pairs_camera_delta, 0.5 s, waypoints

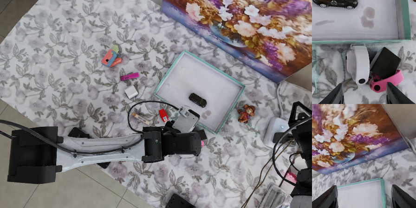R 406 21 522, 13 -80 58, 66 51 55, 58. L 107 99 672, 50 -9 86, 77 50 -39, 45. Camera 769, -1 -19 -98

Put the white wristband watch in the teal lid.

R: position x=+0 y=+0 z=+0 rotation rx=-0.1 ry=+0.0 rz=+0.1 grip=+1 | L: position x=+14 y=-1 z=+29 rotation rx=+0.0 ry=+0.0 rz=+0.5 grip=-1
